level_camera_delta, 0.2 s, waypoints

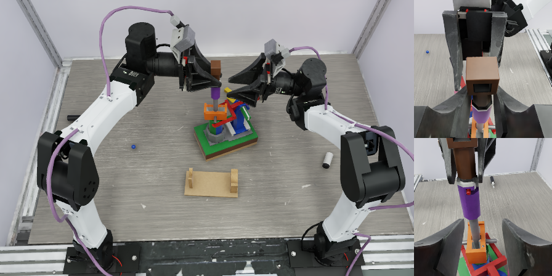R 61 676 557, -99 -10 10, 10 3 99, 45. L 20 625 544, 100 3 -4, -4 -1 -100, 25. Camera 959, -1 86 51, 100 1 0

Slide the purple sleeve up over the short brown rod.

R524492517486526506501 L502489504503491499484
